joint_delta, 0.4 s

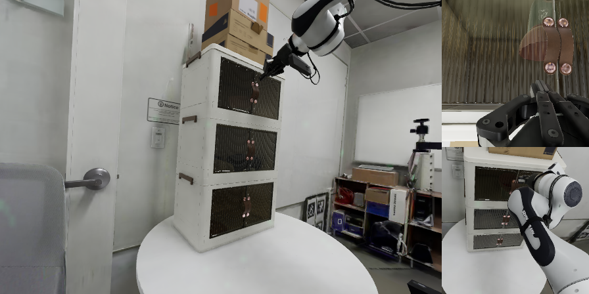R joints 6 -5 -10 -105 22 160 -26, 726 -51 755, 88 7 -47, -8 100 0, 0. Camera 148 564 442, 82 -57 -2, -57 -82 7

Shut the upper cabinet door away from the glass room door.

R497462503457488508510500
